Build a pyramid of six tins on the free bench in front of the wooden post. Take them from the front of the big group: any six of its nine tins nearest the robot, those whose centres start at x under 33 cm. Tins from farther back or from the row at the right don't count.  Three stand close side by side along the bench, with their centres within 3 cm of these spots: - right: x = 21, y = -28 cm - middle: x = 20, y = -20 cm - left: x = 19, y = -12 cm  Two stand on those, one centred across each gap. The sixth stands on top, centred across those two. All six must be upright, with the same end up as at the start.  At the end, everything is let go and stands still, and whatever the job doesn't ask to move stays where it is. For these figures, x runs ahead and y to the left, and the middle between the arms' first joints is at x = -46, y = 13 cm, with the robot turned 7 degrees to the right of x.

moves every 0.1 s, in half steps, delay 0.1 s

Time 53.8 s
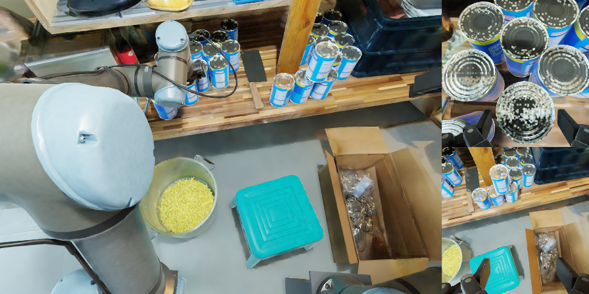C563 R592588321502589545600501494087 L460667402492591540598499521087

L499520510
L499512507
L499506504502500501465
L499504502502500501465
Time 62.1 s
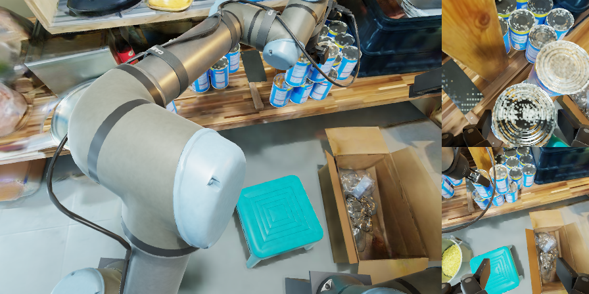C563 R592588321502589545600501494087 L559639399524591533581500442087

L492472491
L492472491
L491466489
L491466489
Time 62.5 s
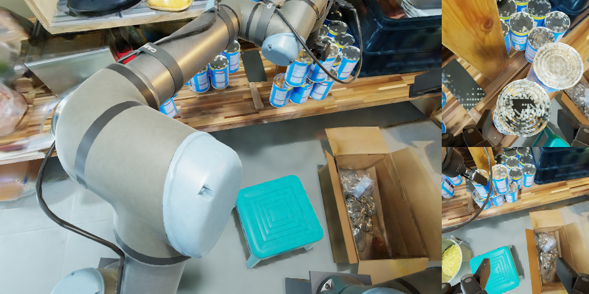C563 R592588321502589545600501494087 L558635398524591533581500442087

L491472492
L494484495
L497494497
hold
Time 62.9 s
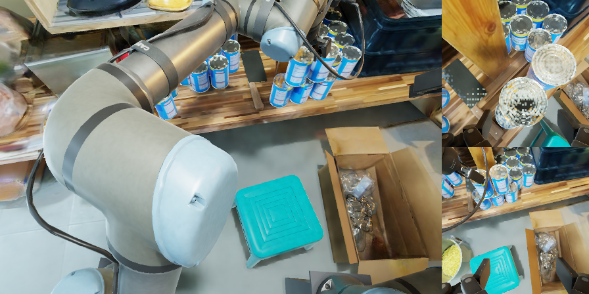C563 R592588321502589545600501494087 L557632396524591533581500442087

L500496500
L500496500
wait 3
L483500501
L441510502
L387522500
L348532493
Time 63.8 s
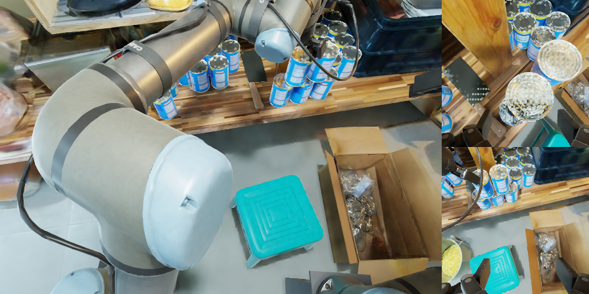C563 R592588321502589545600501494087 L551633396524591533581500442087

L338536483
L358536476
L403524478
L455512488
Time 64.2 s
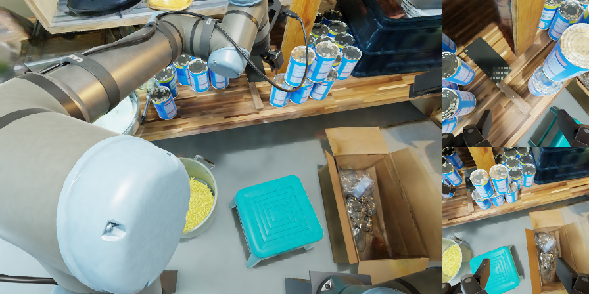C563 R592588321502589545600501494087 L525639393524591533581500442087

L489502498
hold
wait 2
L478506505
L420518513
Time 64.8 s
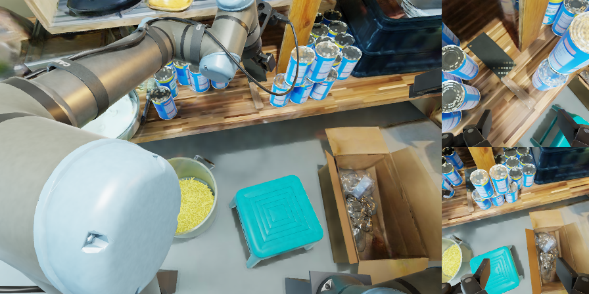C563 R592588321502589545600501494087 L521639393524591533581500442087

L341536520497500503500
L273548516
L232558500
L223560476
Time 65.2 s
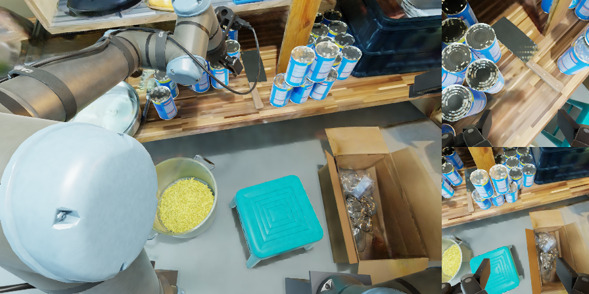C563 R592588321502589545600501494087 L485647395523592532581500442087

L238558455
L277552441501500498500
L328542440
L395526457503500497500
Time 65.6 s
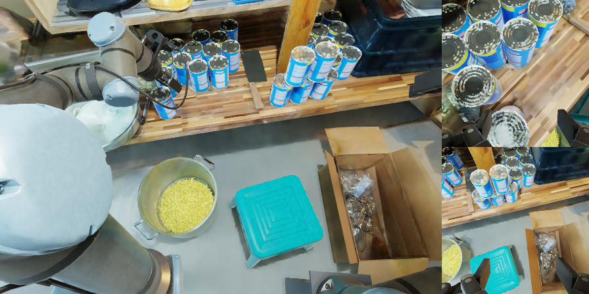C563 R592588321502589545600501494087 L443657386523592532581500442087

L454510479
L490502494
hold
hold
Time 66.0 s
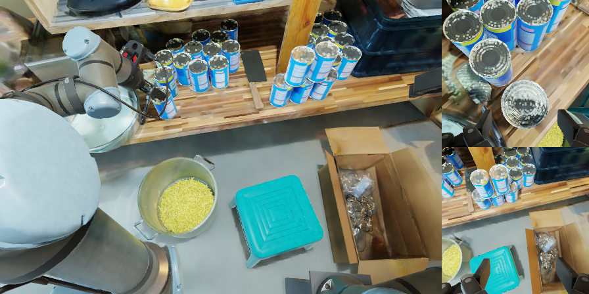C563 R592588321502589545600501494087 L437658384524591533581499442087

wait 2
L505512504
L508522506
L509524505
L509526505
L509528508
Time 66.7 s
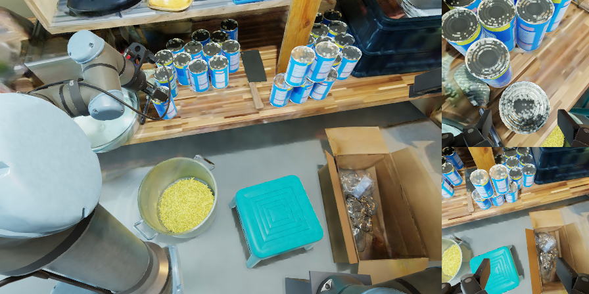C563 R592588321502589545600501494087 L438661384524591533581500442087

L509536511
L508534509
L508532509
L508530509
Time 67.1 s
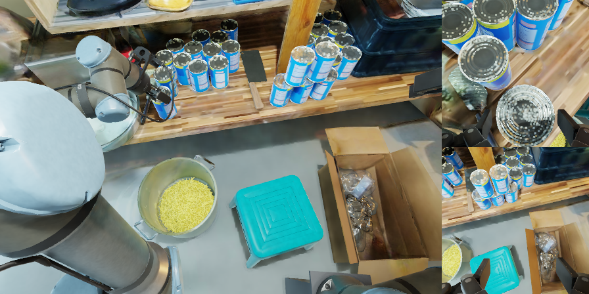C563 R592588321502589545600501494087 L440667386524591533581500442087

L506520505
L503514505
L502510504
L502510504499500502465
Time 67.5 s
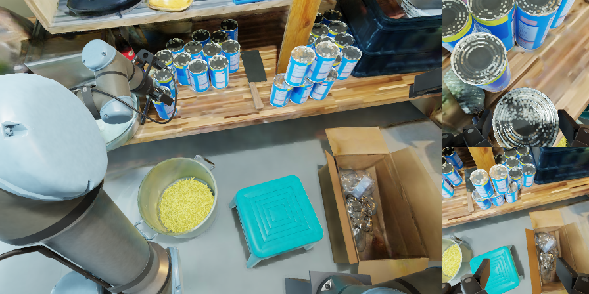C563 R592588321502589545600501494087 L441669387524591533581500442087

L502506501499500502465
L502502501500500500467
L500504500500500500478
L500502500500500500478
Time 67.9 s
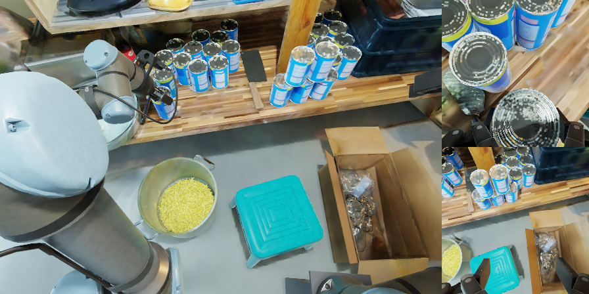C563 R592588321502589545600501494087 L441670388524591533581500442075

L500502500500500500478
L500492500
L500480500
L500468500
L500462503
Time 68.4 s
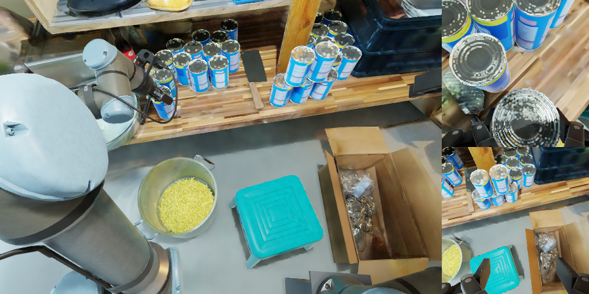C563 R592588321502589545600501494087 L441667387524591533581500442075

L499462502
L499464502
L499476502
L500488503
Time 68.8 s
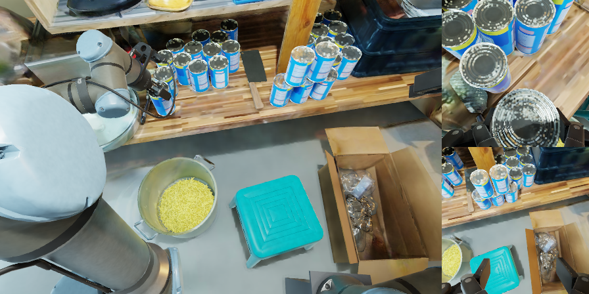C563 R592588321502589545600501494087 L441662387524591533581500441075

L500496503
L500496503
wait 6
L510494506
L544474522499500502490
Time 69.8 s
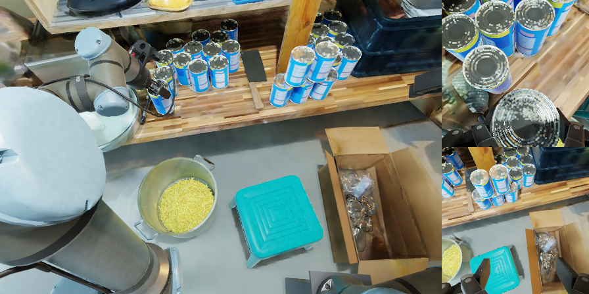C563 R592588321502589545600501494087 L441661388524591533581500442075

L594446544
L649420556496500502490
L694398556
L733380541
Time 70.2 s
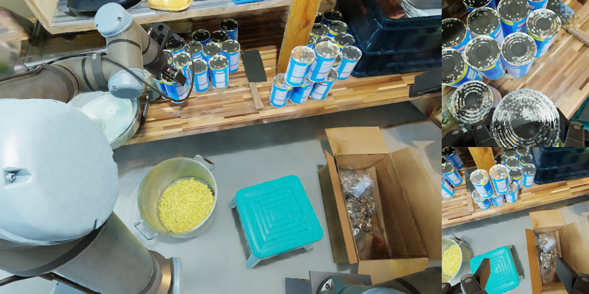C563 R592588321502589545600501494087 L464647397523592532581500442075

L754368517
L760364491
L746368465
L717384449501500498490
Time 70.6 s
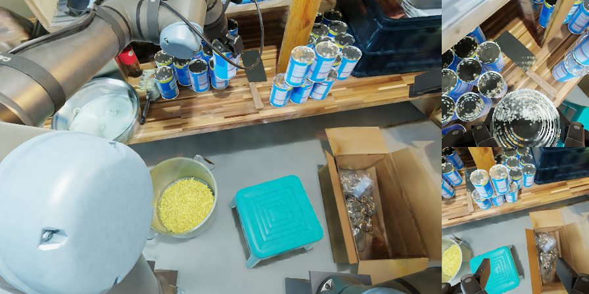C563 R592588321502589545600501494087 L510622397523592532581500442075

L669408447
L608444460
L547478482
L510500495
